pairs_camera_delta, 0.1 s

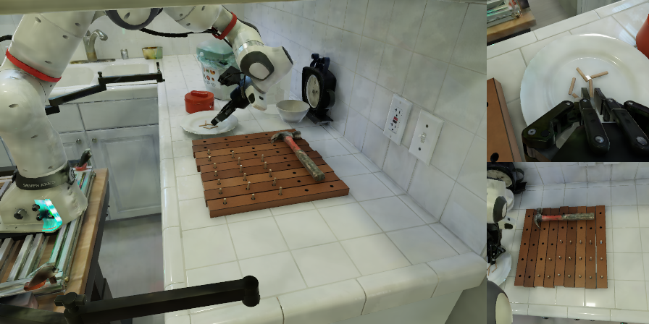R -101 -149 1154, -70 53 48, 21 -48 85, 15. Camera 500, 0 -86 -52

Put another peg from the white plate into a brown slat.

position x=-6 y=-6 z=+4 rotation rx=+1.4 ry=-0.2 rz=+0.5 grip=-1
